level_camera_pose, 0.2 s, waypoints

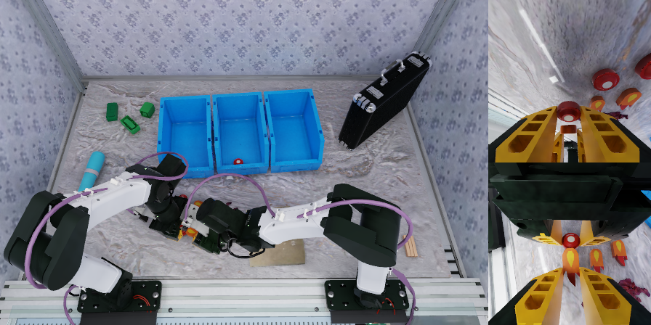R -118 885 312, -62 75 22, 33 0 94, 21. L -169 895 331, 24 96 -12, 37 2 93, 29. Camera 934, 0 86 52, 100 0 0
R470721328438575522533500594021 L458724333524596488537502593029

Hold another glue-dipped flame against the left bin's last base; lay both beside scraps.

R473725327443579521534500594000 L455727334518598492534501594000
